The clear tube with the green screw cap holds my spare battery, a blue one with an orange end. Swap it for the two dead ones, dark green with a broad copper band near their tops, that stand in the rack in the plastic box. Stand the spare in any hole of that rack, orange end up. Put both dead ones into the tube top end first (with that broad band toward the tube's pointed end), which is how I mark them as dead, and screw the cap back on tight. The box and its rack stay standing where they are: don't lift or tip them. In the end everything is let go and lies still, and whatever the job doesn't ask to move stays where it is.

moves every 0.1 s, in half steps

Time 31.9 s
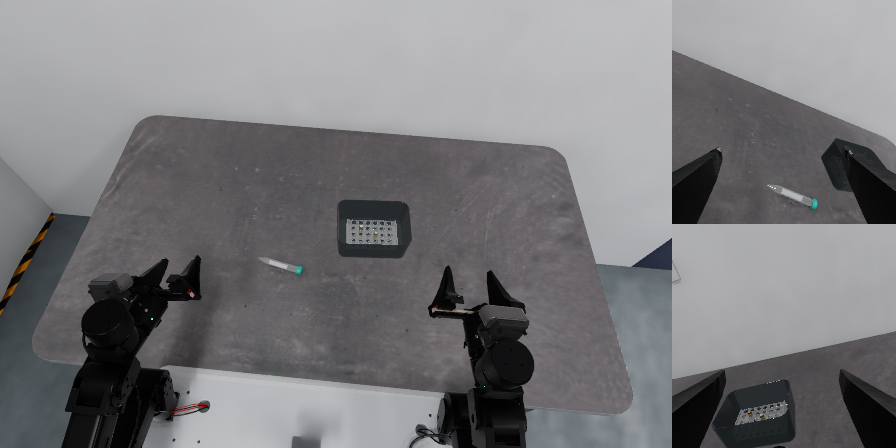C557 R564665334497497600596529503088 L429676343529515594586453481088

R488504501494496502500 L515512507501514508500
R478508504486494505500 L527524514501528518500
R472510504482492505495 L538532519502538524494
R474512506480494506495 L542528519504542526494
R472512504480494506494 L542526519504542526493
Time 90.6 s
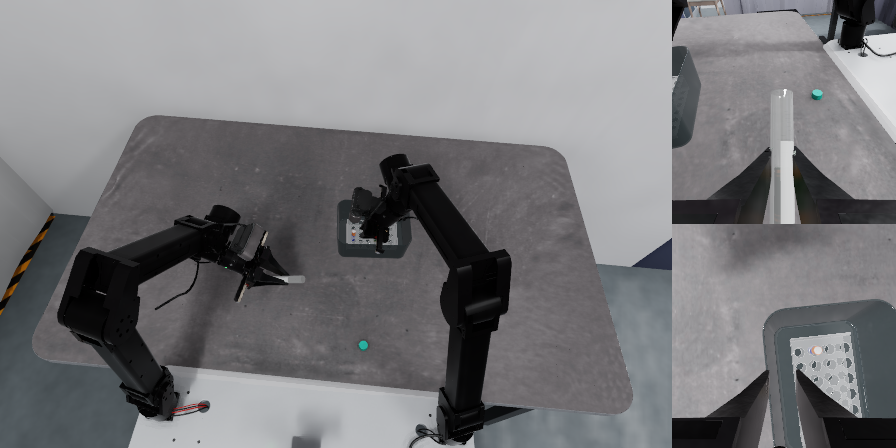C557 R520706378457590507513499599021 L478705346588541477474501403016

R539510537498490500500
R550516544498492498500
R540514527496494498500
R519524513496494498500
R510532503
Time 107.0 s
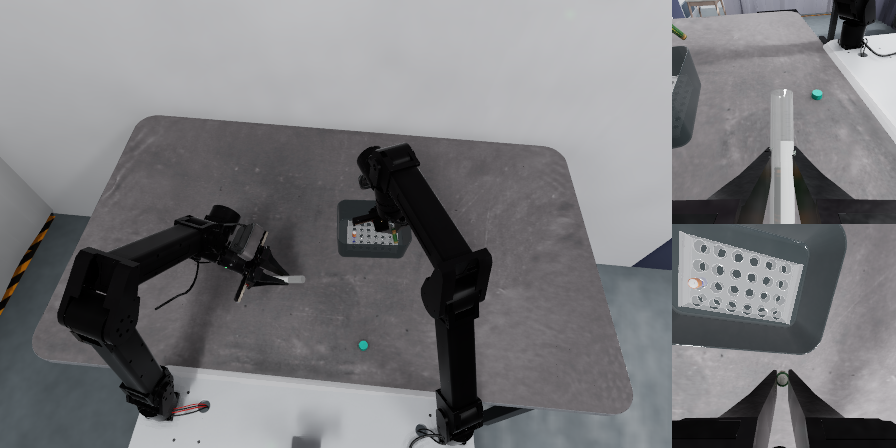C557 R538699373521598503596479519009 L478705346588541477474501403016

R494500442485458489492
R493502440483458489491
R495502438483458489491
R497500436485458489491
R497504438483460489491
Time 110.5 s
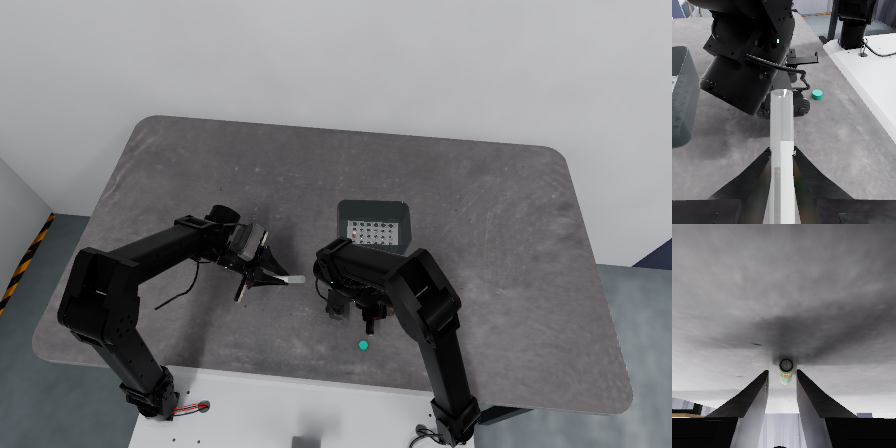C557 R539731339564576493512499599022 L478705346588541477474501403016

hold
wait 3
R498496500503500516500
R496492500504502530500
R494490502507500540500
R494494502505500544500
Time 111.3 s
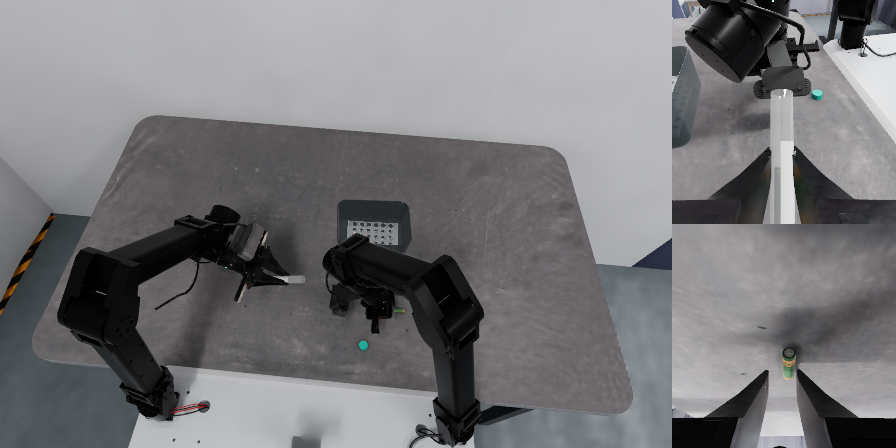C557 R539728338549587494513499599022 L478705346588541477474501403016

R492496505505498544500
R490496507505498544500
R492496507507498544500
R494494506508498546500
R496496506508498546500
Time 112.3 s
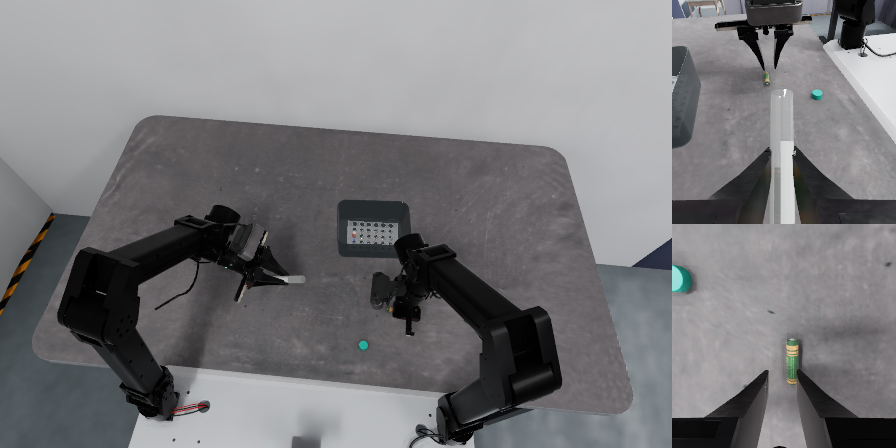C557 R542726337488599500513501599022 L478705346588541477474501403016

R497500508510496547500
R499500508510496547500
R498500506510496547505
R498498506511496545505
R498498506511496545500
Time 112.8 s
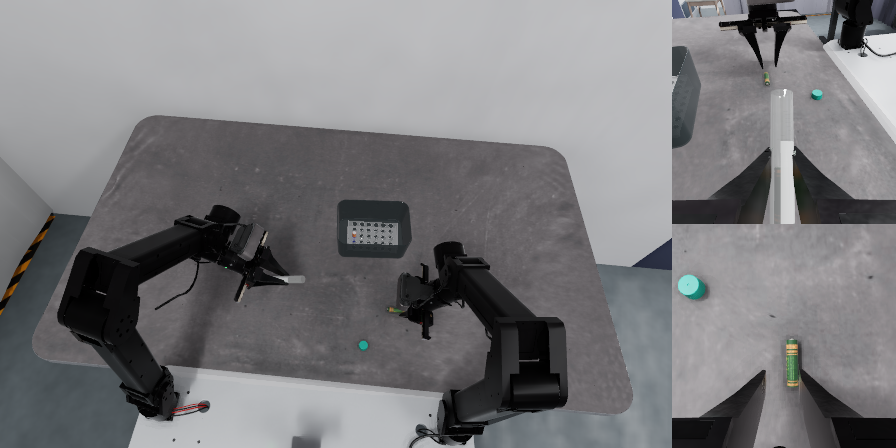C557 R543727337452587505513502599026 L478705346588541477474501403016

R500498506511496545500
R502498506511498545500
R502496504511498545500
R502496504512498547500
R502496500510496547500
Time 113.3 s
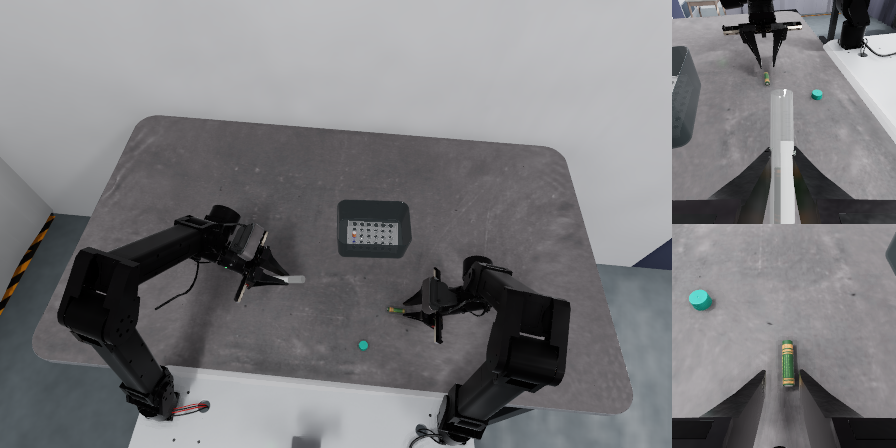C557 R545728338425566509513501599026 L478705346588541477474501403016

R500494500508498529500
R496492502507498514500
R496494504504498506500
R498496502
hold
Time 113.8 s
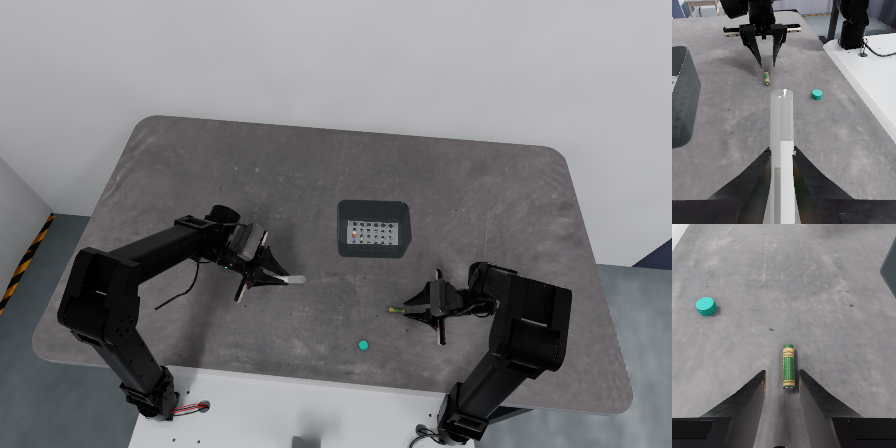C557 R545727338419559509511499599026 L478705346588541477474501403016

hold
hold
hold
hold
hold
R494510504
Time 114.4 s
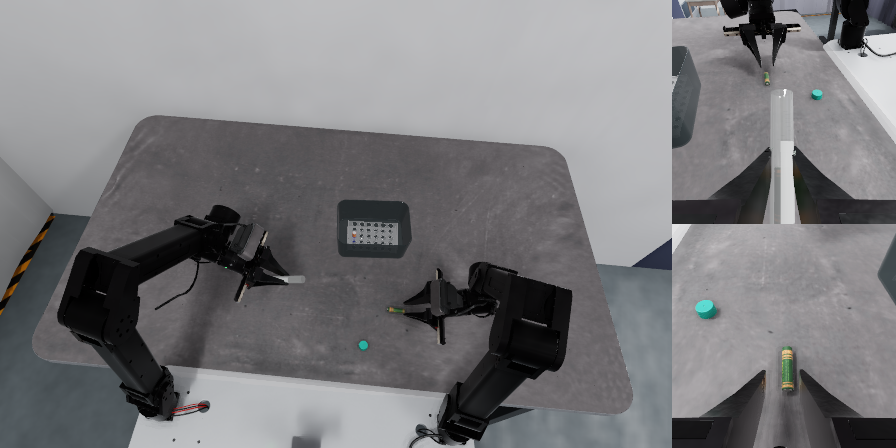C557 R545727338419558510511499599026 L478705346588541477474501403016

R491520511
R491530511
R494532506
R498524502
R500516502
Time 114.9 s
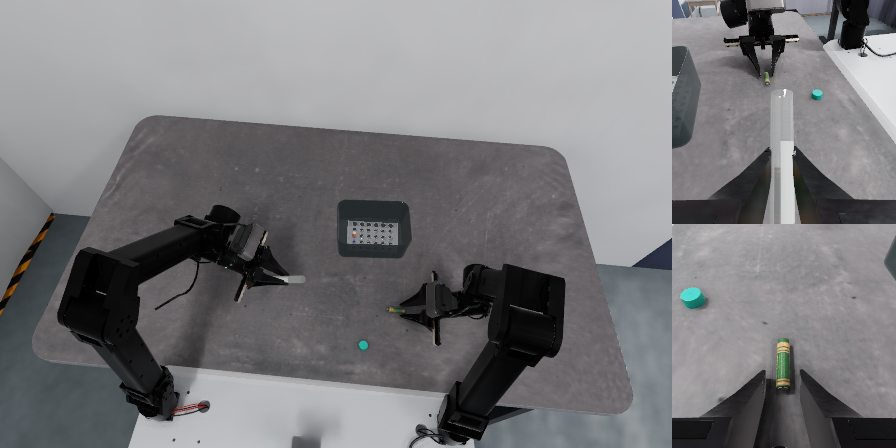C557 R544732339418557510511499599026 L478705346588541477474501403016

R500508502
R500506500
R502506500500498496474
R502508500500498496474
R502506500500498496486
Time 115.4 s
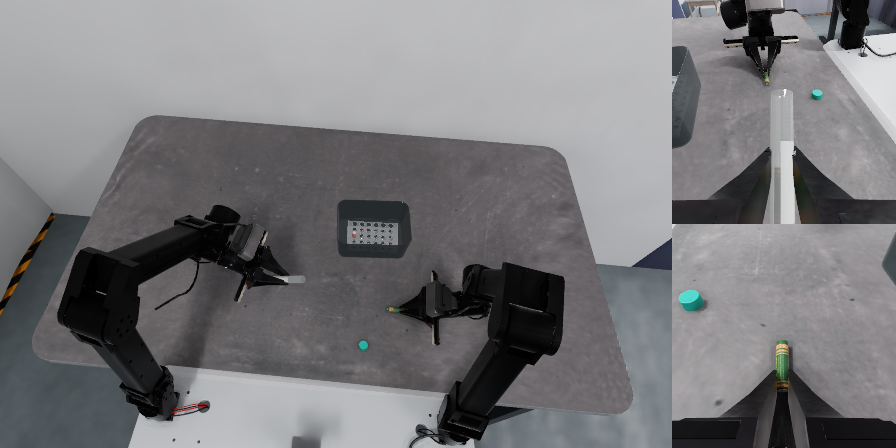C557 R543732339418556510512499599009 L478705346588541477474501403016

R502506498500498494492
R502506498500498494492
R504508498498498496492
R504484498
R504462498
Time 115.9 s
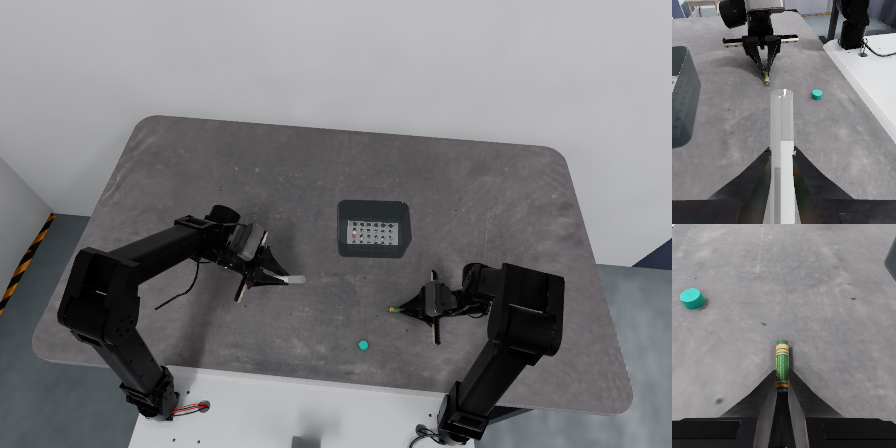C557 R544731339419558509510499599009 L478705346588541477474501403016

R464442497500504496492
R419434496500508498492
R398432498498512500492
R400434504496514500492
R400434504494516498492
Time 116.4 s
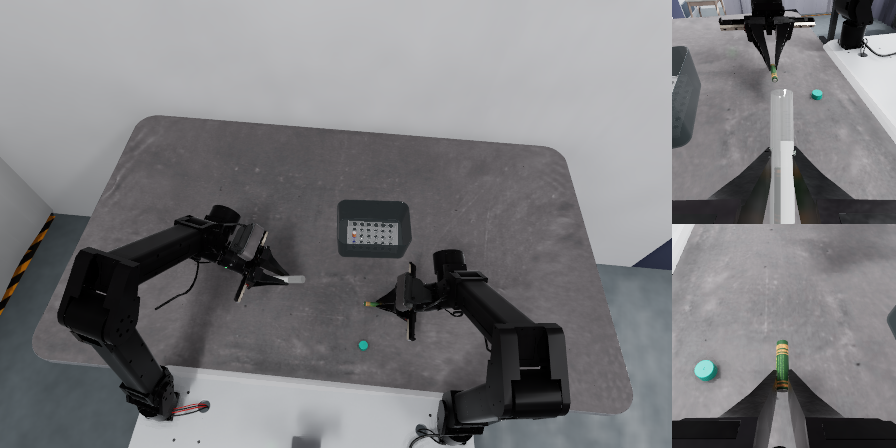C557 R528719338423563512513497599009 L478705346588541477474501403016

R400434502494516498492
R400432504494516498492
R400428508496514498492
R405424517498514498492
R409420523498514498492
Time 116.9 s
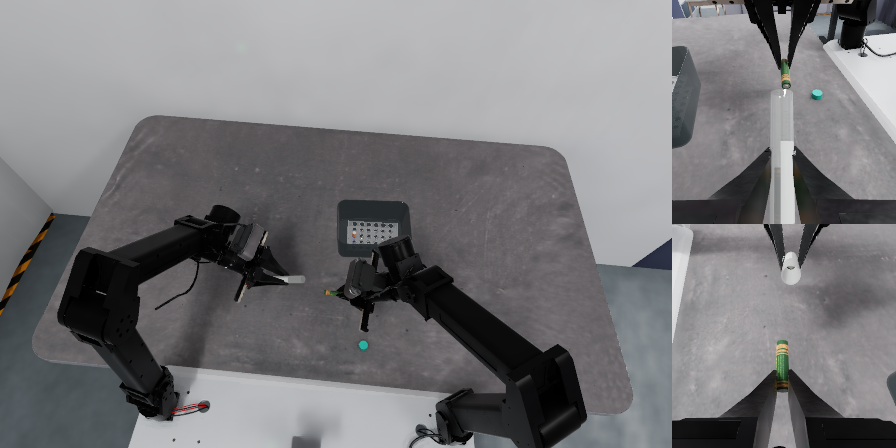C557 R505705338429568517521498598009 L478705346588541477474501403016

R435438519496512500492
R457458511496508500492
R480480504
R488486501
R494490500
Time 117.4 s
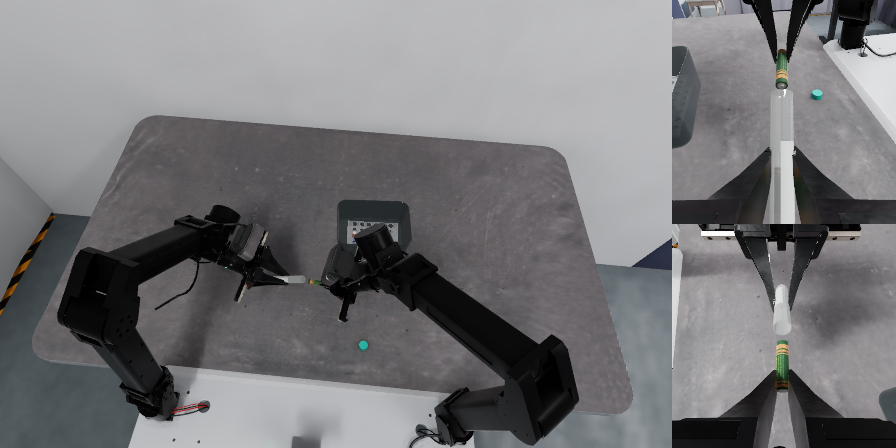C557 R497698341432571520527499596009 L478705346588541477474501403016

R492488501
R492486501500498506492
R492486501500498506492
R494488498
R496494498
R496494500
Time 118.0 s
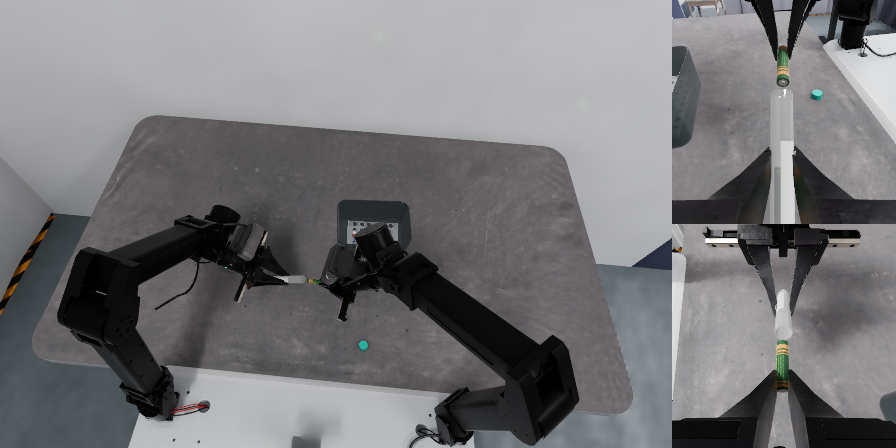C557 R496697341431570519526499597009 L478705346588541477474501403016

hold
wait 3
R496500502
R490500505500502502492
R490502505
R494502502
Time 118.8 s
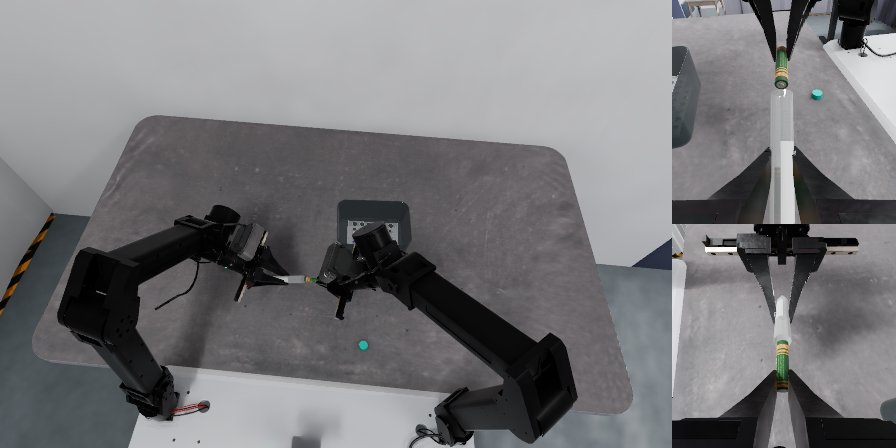C557 R494696342430568520527500596009 L478705346588541477474501403016

R496504500
R496506500
R498506502
R500508502
R500508502
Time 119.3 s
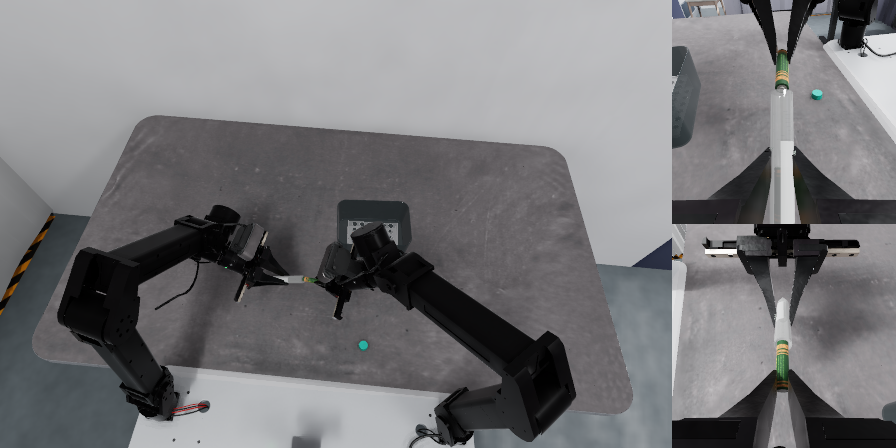C557 R493696342429568520526500596009 L478705346588541477474501403016

R500510502
R500510500
R500510500
R500510500
R500510500
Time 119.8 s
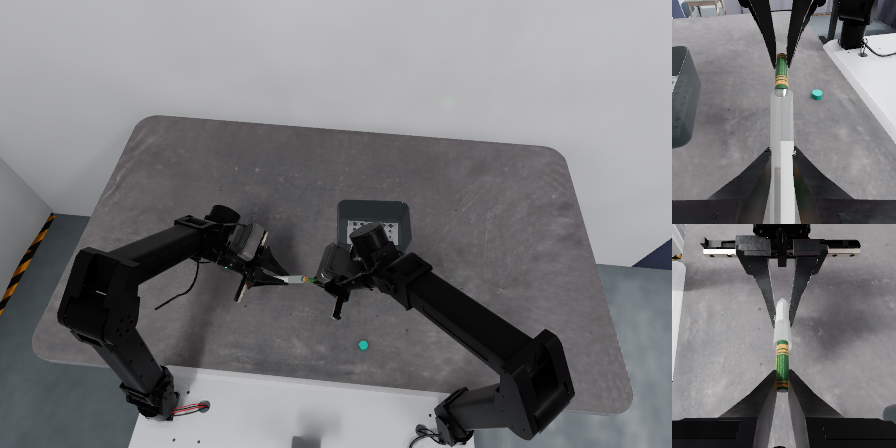C557 R493697342429568520526500596009 L478705346588541477474501403016

R498508500
R498506502
R498506502
R496504504502500496491
R494502504499500490491
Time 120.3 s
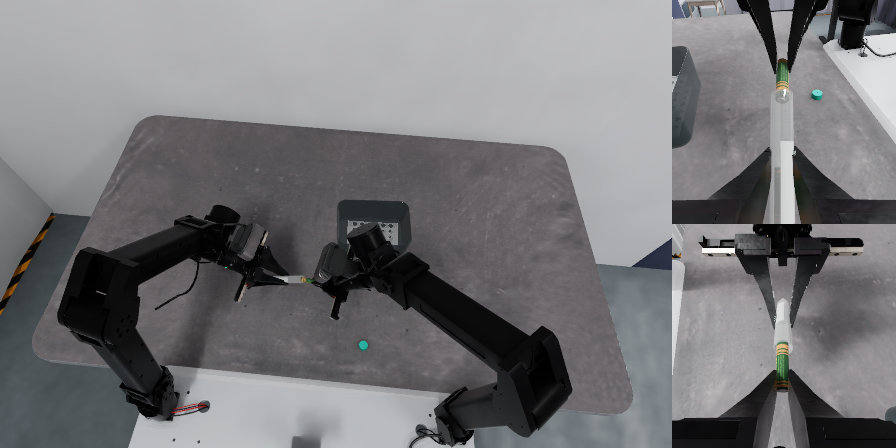C557 R492698342430569519526500596009 L478705346588541477474501403016

R496502502497500484491
R498502500497500482491
R498502500499500482491
R498502500499500488491
hold
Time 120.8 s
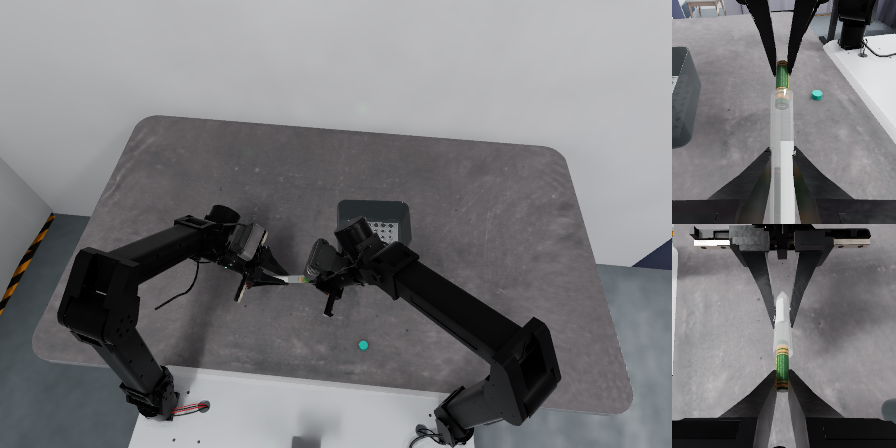C557 R491697343437576518527500596009 L478705346588541477474501403016

hold
hold
hold
hold
hold
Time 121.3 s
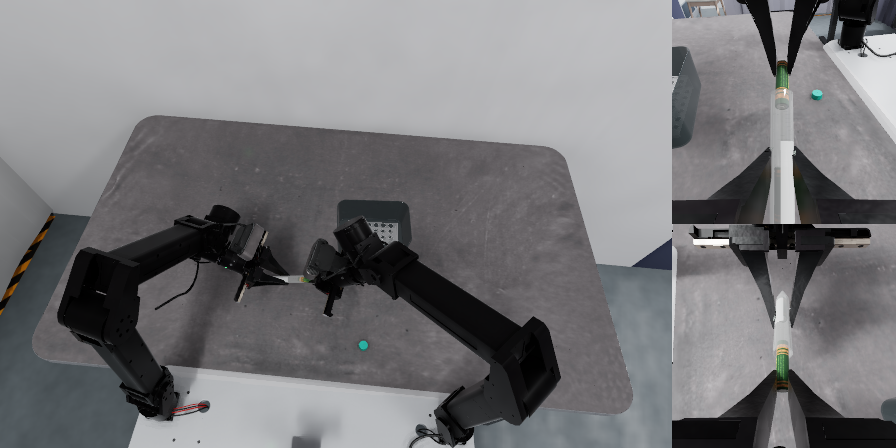C557 R491697343438576518527499596009 L478705346588541477474501403016

hold
R498502500497500492491
R496500502495500482491
R492502503494500478491
R488504503494502478491
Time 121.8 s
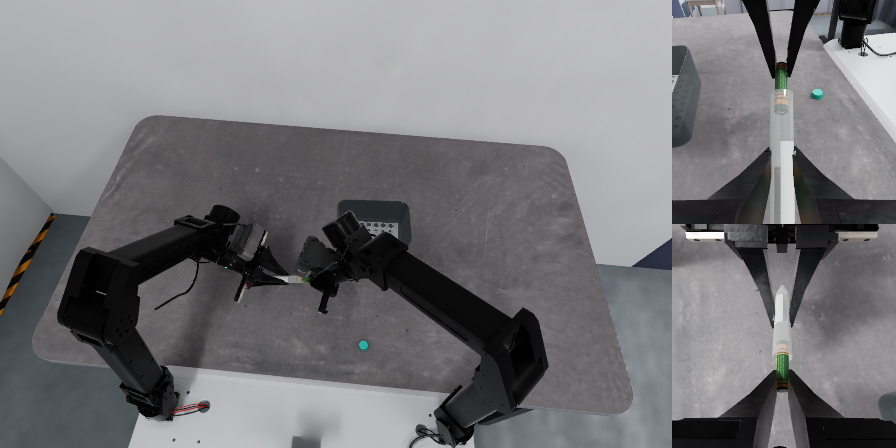C557 R490698343446583515526499597009 L478706346588541477475501403016

R488504503495502482491
R488504503495502484491
R494502500495502490491
R498502500
R500502500498502498514
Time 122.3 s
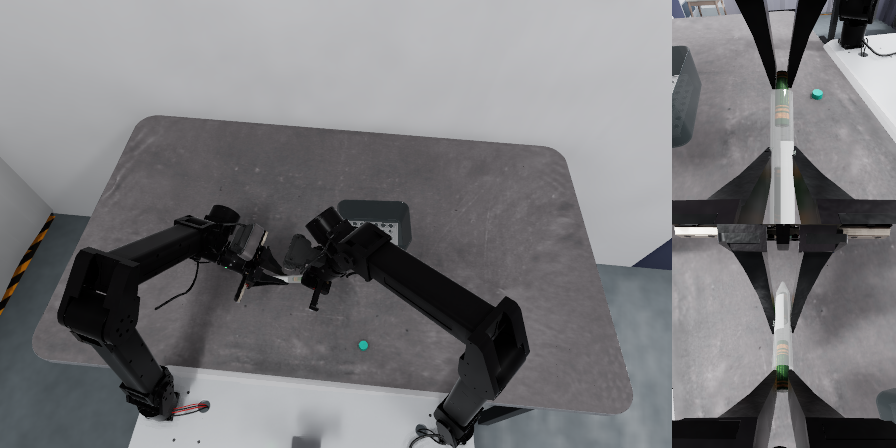C557 R488698344454588513526499597010 L478706346588541477475501403016

R500502500498502500512
R500502500500502500510
hold
hold
hold
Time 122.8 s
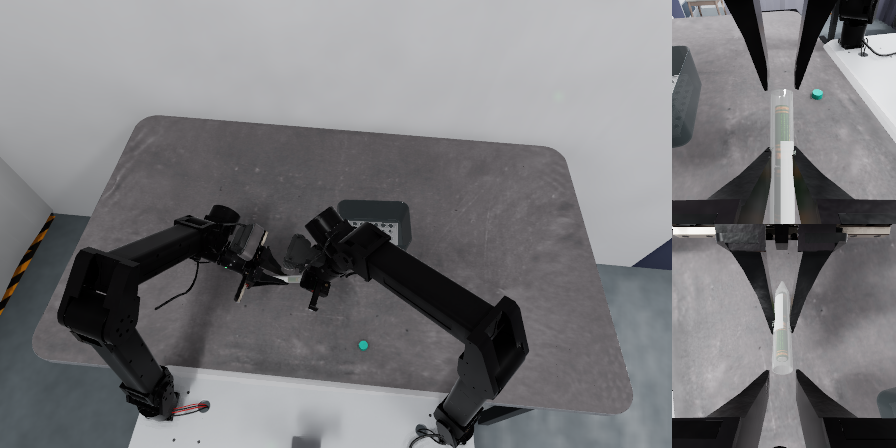C557 R487698344454588513526499596021 L478706346588541477475501403016

R512486497
R524470494
R542488477495506492505
R553514462491510487505
R559536453489512481500
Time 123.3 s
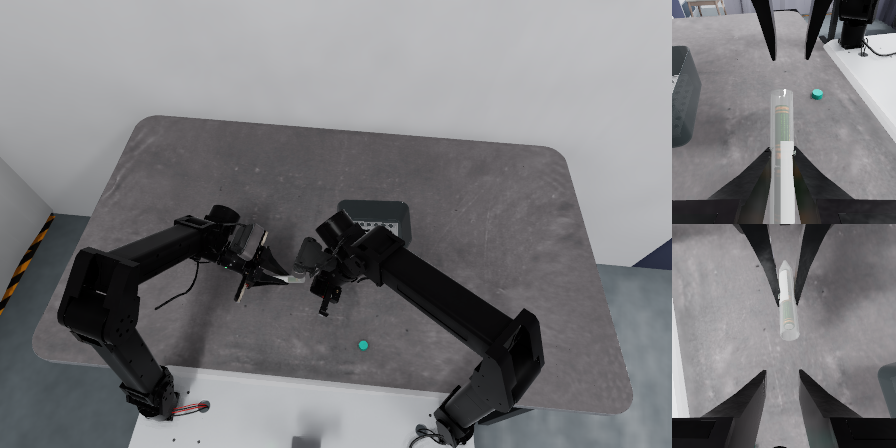C557 R494696340457589514530500596025 L478706346588541477475501403016

R557536454488514479506
R557534454490514479506
R557532454490514481500
R559534453490514481505
R559534453490516481505
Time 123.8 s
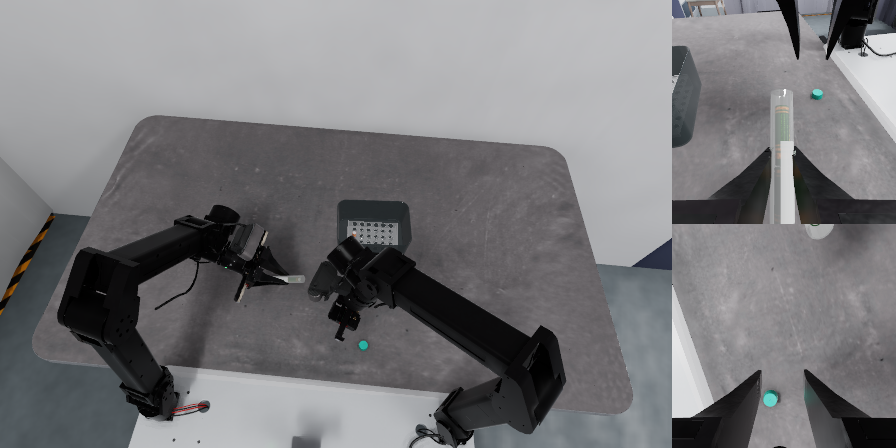C557 R508705328474596510540502591034 L478706346588541477475501403016

R559532453490516481500
R553540458490516479506
R547550462490514479506
R542552467490514481500
R527532480495510488500
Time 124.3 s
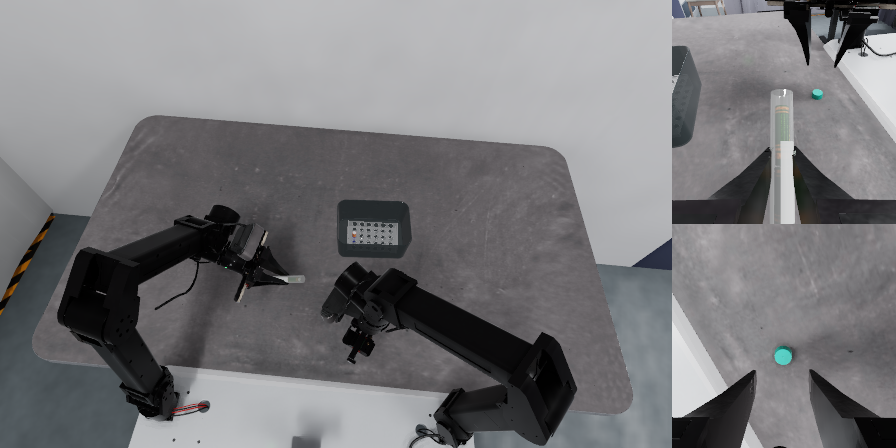C557 R519715319490599504550501586041 L478706346588541477475501403016

R512528493497508492505
R504532500497506492505
R504536500495506490500
R504528500497506492500
R504522498498506494500
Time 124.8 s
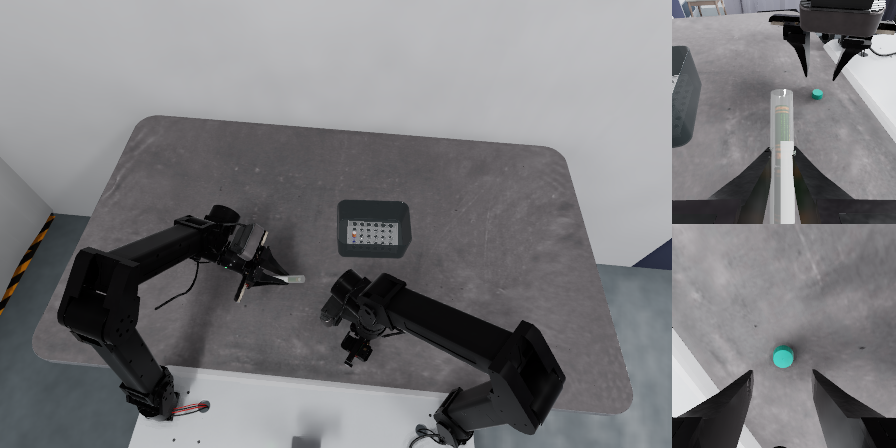C557 R520722318496600502554501584045 L478706346588541477475501403016

R504518498498504494500
R504518500498504494500
R504516500500502494500
R504516498500502494500
R504514498498502496500
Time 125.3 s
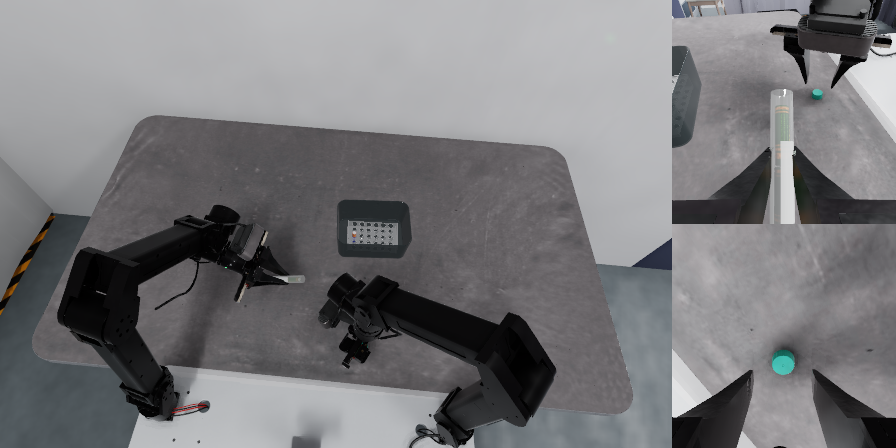C557 R520726318499600501556500583045 L478706346588541477475501403016

R504510500
R504504500
R504502498
R504500498
R504500498
R504500498
R504500498
R504500498
hold
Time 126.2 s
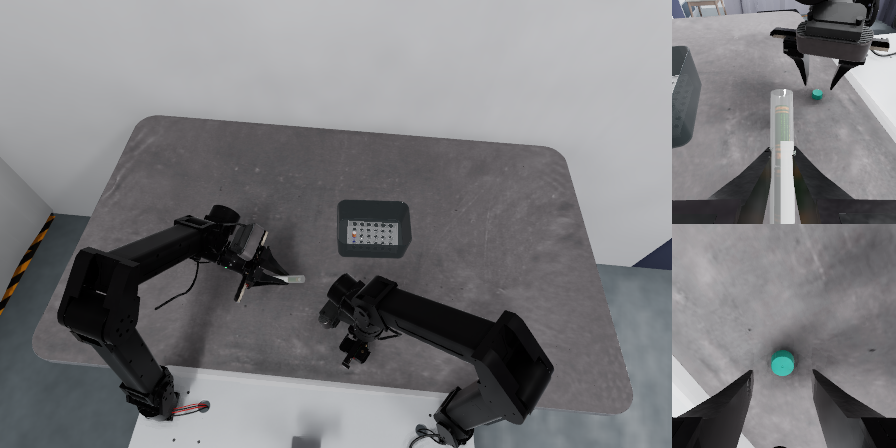C557 R520727318500600500557500582045 L478705346588541477475501403016

hold
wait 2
R502522500
R502542500
R500538502
R494520504
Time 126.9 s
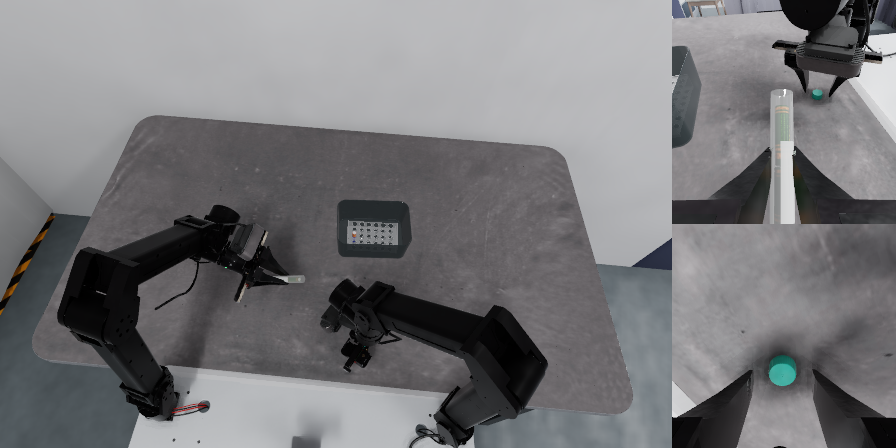C557 R522732317501600499557500582045 L478705346588541477475501403016

R494506504
R496502502
R498502502502500500460
R498502502502500500460
R498500502502500500468
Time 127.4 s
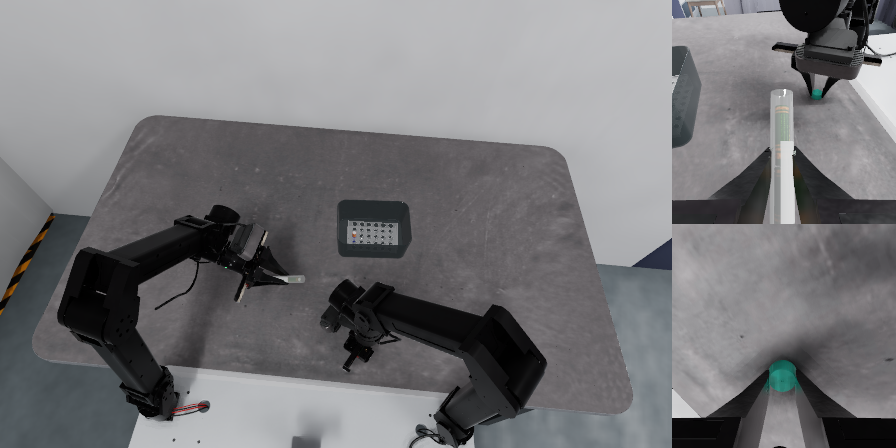C557 R521733318500600500557500582020 L478705346588541477475501403016

R498500502500500500481
R498500502500500498481
R500500502500500500481
R500480502
R498460502
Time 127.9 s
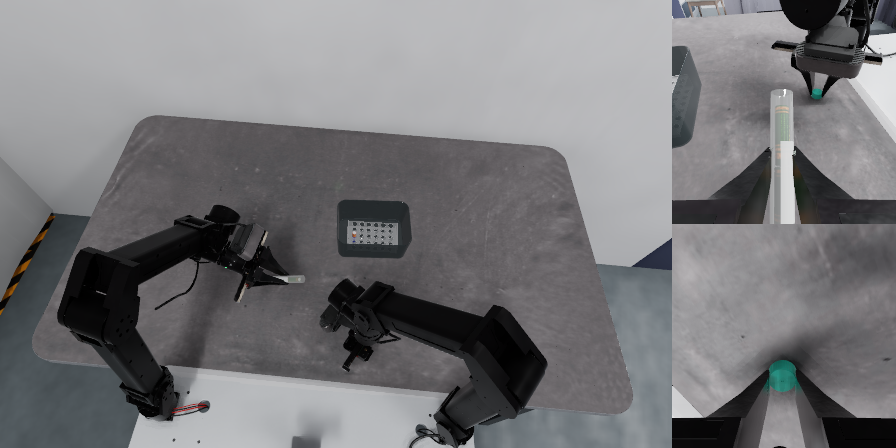C557 R521731318500600500557500582020 L478705346588541477475501403016

R485450517507494514490
R472456532512490525490
R463458543515486535490
R455458546517484539490
R453456546519484539490
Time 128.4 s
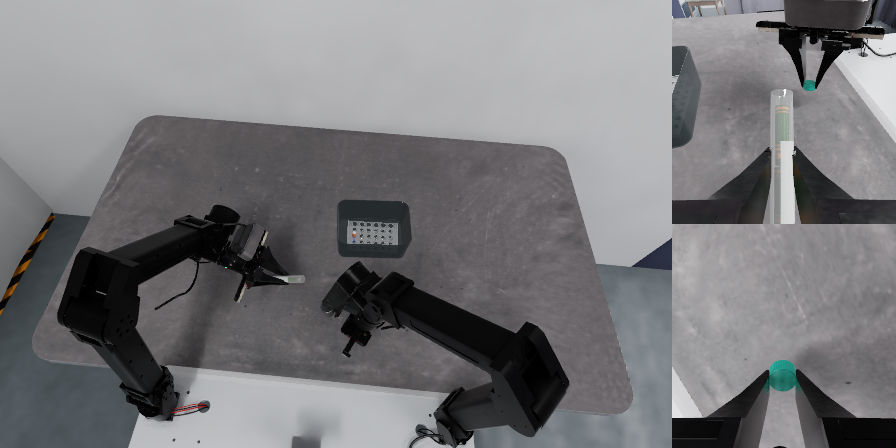C557 R514721326478597510551503586020 L478705346588541477475501403016

R454454548519484539490
R454454550519484539490
R454452548519484541490
R451450546519482541490
R449450544519482541490
